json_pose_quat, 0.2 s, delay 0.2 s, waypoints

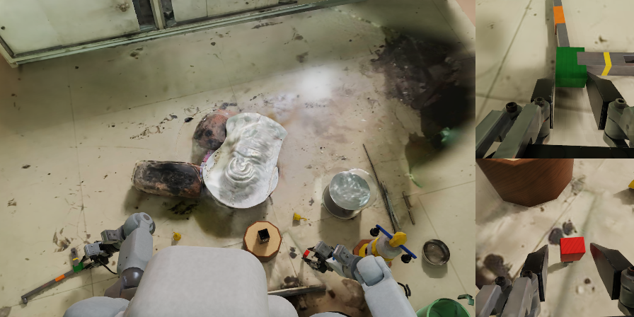R 328 -290 71, 33 51 -79, 84 -55 0, 41. L 255 528 12, -38 75 -54, 89 45 0, 27. Camera -7 -37 1476, 45 1 -89, 5 -100 2
{"right": {"position": [0.328, -0.290, 0.071], "rotation": [0.154, -0.832, -0.451, -0.285], "gripper": 0.041}, "left": {"position": [0.255, 0.528, 0.012], "rotation": [0.408, -0.460, -0.747, -0.251], "gripper": 0.027}}

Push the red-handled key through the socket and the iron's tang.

{"right": {"position": [0.329, -0.290, 0.079], "rotation": [0.154, -0.832, -0.450, -0.286], "gripper": 0.000}, "left": {"position": [0.256, 0.527, 0.030], "rotation": [0.406, -0.459, -0.750, -0.251], "gripper": 0.000}}
